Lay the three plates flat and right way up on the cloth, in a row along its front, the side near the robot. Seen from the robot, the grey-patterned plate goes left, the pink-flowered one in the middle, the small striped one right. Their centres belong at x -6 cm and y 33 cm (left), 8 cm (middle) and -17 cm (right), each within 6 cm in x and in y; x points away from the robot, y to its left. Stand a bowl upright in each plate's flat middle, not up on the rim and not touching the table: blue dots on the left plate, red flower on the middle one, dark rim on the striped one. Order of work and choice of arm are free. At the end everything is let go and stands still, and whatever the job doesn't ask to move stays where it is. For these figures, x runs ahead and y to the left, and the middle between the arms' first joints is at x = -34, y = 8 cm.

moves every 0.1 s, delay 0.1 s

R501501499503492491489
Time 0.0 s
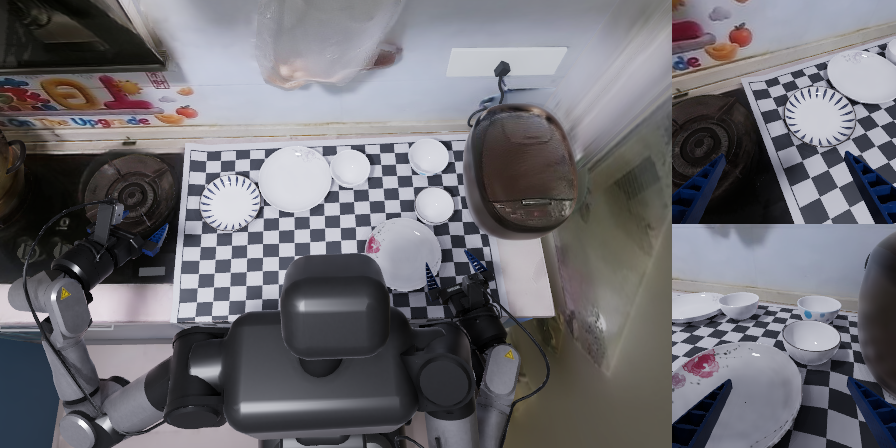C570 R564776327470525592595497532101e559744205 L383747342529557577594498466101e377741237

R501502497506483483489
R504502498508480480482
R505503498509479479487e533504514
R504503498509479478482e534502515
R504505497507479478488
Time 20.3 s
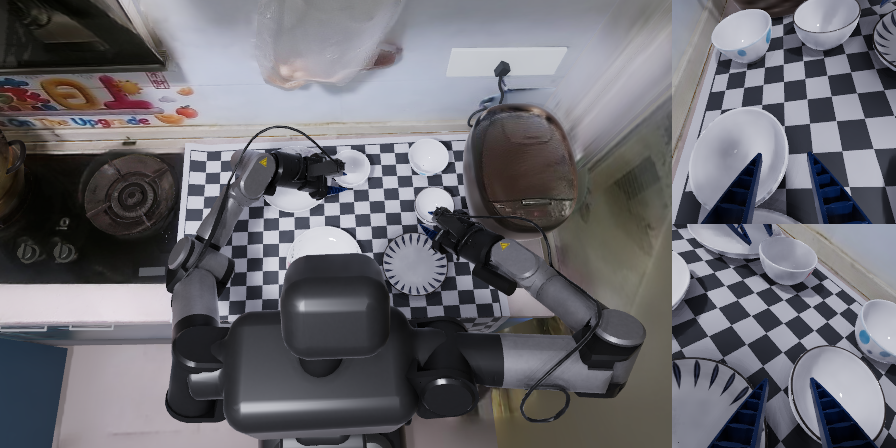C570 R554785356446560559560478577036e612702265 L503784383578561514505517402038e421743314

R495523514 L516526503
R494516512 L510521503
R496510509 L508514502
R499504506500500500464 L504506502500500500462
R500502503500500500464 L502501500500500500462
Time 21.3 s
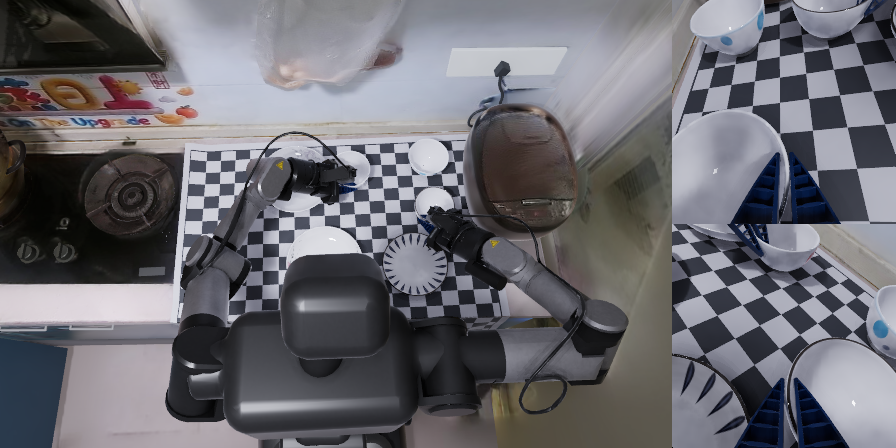C570 R552792360446560559559477578008e612710270 L508793384578561514504517402008e428744315

hold
hold
hold
R501490499 L500486500
R500479498500499500493 L500473499
R495471487500494500493 L497459492501503499493
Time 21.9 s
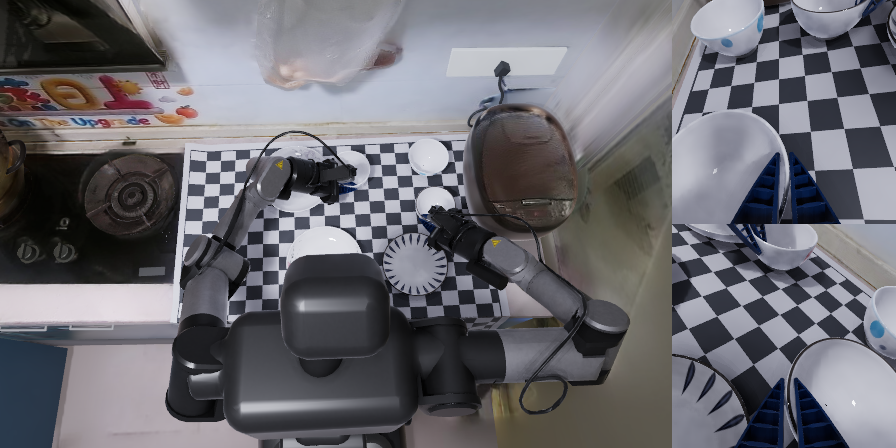C570 R553788360446560559559477577008e612708267 L508788383578561514504516401008e426744314

R492471475500491500493 L493454484501505499493
R489480457500487500493 L486460471501507499493
R487489445499483500493 L481470458501510500493
R487497439498482500493 L476487448500511500493e460503486
R486499440499481500493 L475495445500512499493e458503482
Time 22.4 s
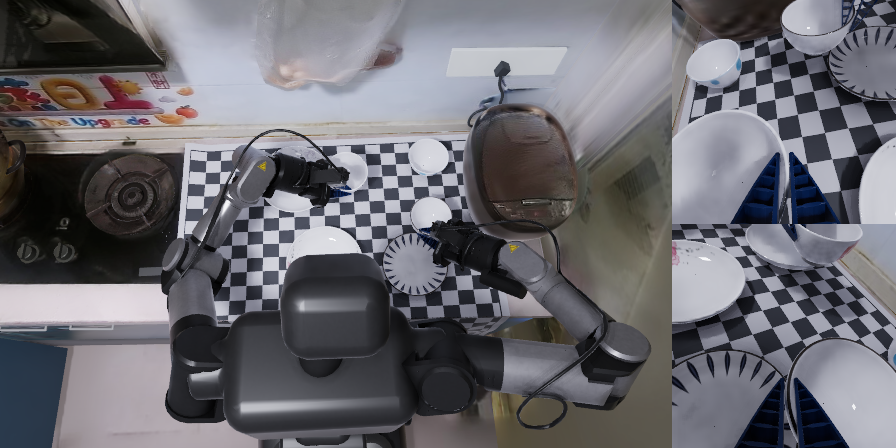C570 R547779339432560543536477590008e612701256 L502770366580560503490518402008e413743311

R486503444500482501493 L473508441500513501493
R487505449500484501493 L474511440500513501493
R490511464500489500493 L473513440500513500493
R493516477500493500493 L473512441500512499493e462498472
R496520489499497501493 L475514444499511500493e464493474
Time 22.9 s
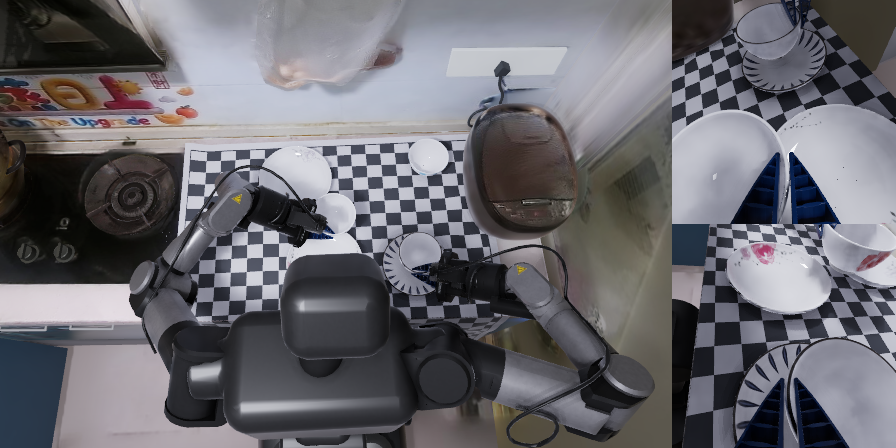C570 R543784317424560525513477596008e611704246 L490775335578560484467518407008e397746299

R498522496e501516503 L475517446499511501493
R499516501e500514502 L482520458499509500493
R499508502 L486523469499506500493
R499503501501500500525 L493525484e491499490
R500501500501500500525 L498526494e495498496
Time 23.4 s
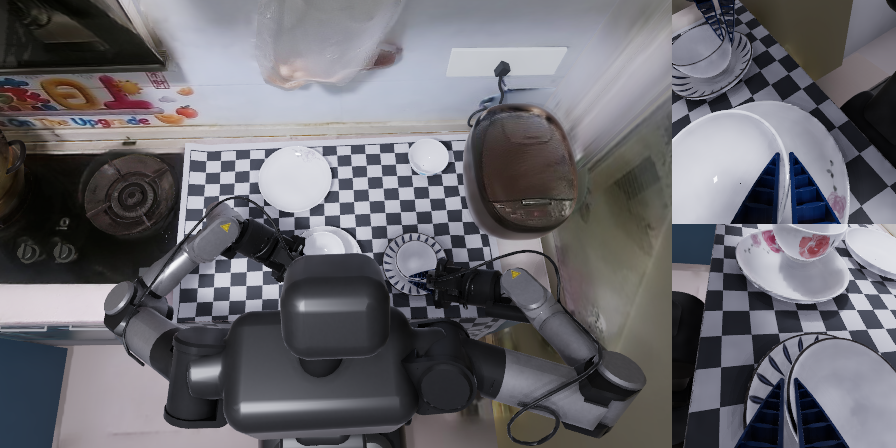C570 R542790316424560524513478597012e611709247 L483785316575561473454518413008e387746289

R500500500500500500519 L499519499
L500511500
L501505500500500499525
L502502500500500499525
L501501500499500500520
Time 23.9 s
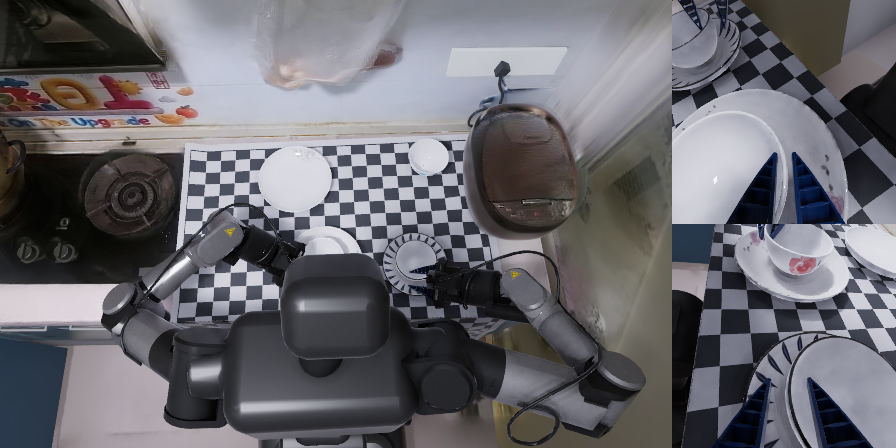C570 R542791316424560524513477597031e611709247 L482790316575561473454518413028e386746287

hold
hold
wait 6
R506487495 L492485501
R512473491 L485471502
R514471500500503499500 L476470517508498502500
